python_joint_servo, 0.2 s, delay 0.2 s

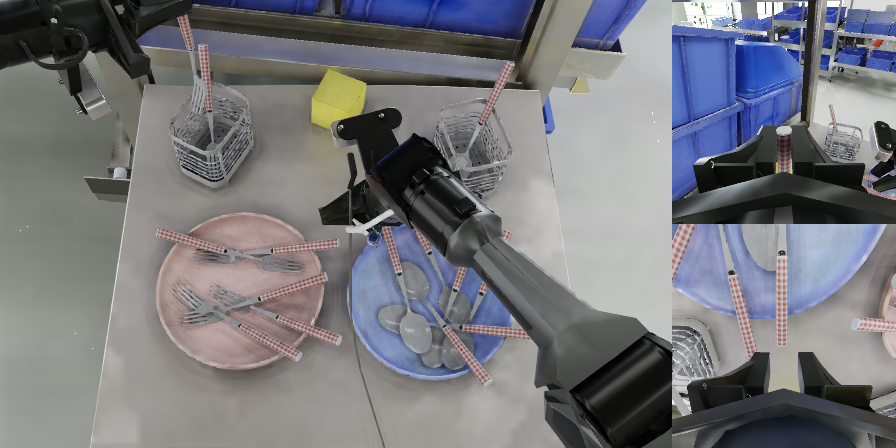R joints 35 110 -93 -12 59 23, 399 -73 99, 36 1 -93, -27 96 -9, 23. L joints 5 113 -116 -71 65 -105, 510 156 326, 52 -83 -21, -84 -54 2, 11. Camera -2 8 860, 44 -3 -90, 1 -100 3
right.servo_j([0.604, 1.924, -1.626, -0.213, 1.024, 0.401])
right.gripper.move(0.023)
left.servo_j([0.080, 1.966, -2.021, -1.245, 1.132, -1.834])
left.gripper.move(0.011)

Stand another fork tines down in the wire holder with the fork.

right.servo_j([0.596, 1.969, -1.581, -0.222, 0.933, 0.407])
right.gripper.move(0.022)
left.servo_j([0.084, 1.942, -1.735, -1.371, 1.074, -1.556])
left.gripper.move(0.000)
